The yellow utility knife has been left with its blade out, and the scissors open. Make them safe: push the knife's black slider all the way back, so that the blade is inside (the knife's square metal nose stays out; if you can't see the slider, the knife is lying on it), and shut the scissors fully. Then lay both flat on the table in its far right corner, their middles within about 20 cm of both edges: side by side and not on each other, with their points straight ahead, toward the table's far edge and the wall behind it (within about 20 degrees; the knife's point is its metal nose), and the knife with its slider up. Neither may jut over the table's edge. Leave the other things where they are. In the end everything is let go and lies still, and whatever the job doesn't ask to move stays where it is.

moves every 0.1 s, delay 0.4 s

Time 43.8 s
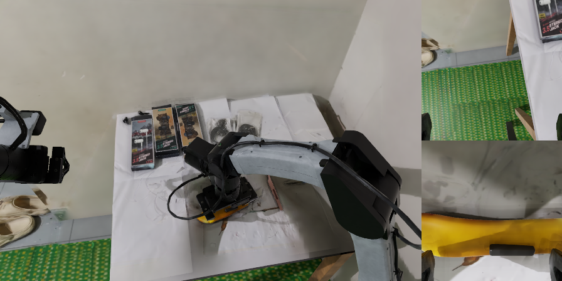C553 R514683331502600498590499543089 L417627329495587549600504503097

R499511501
R499511501
R499511501
R499511501
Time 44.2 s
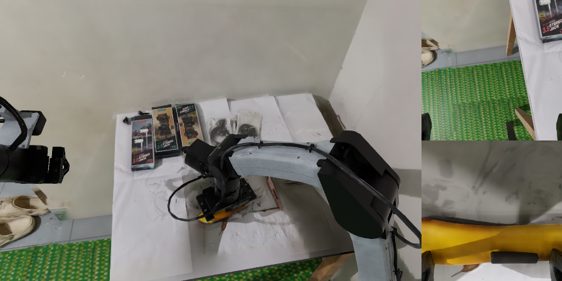C553 R514684331502600498590499543089 L417627329495587549600504503097

R499511501
R499511501
R499511501
R499511501
R499511501
R496511500501500500491
R494511498501500500491
R492511497500500500483
R492511497500501499488
R491511496499501499483
R491511496499501499489
R490511495499501499483
R490511496500501499488
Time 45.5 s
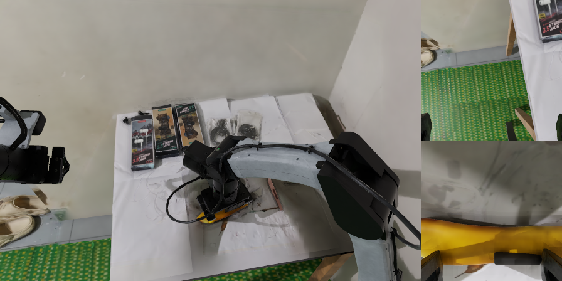C553 R512684331501600499590499545073 L417627329495587549600504503097

R494509497500501499481
R498508499500502499487
R500507500500502499477
R499506500500502499481
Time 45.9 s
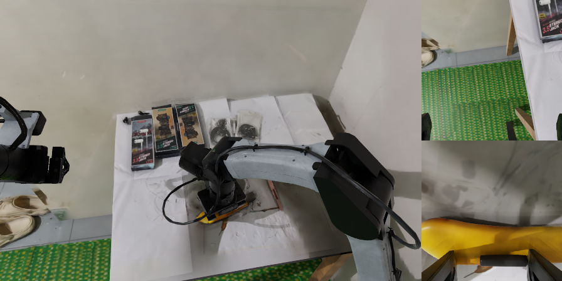C553 R510684329501600499589500545049 L417627329495587549600504503097

R499507500499501499466
R499507500499501500466
R499507500500501500466
R499507500
